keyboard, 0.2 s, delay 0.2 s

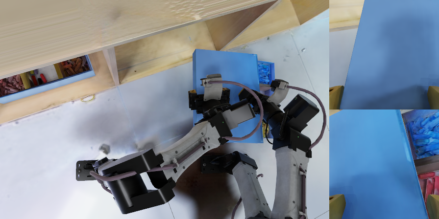R 442 663 134, -8 71 70, 94 29 -18, 76. L 269 670 137, 11 72 68, 97 -23 9, 77. Camera 784, 18 98 10, 98 -18 0

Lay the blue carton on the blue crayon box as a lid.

R> d27 f1 w2 i1 e1 L> d27 f1 x1
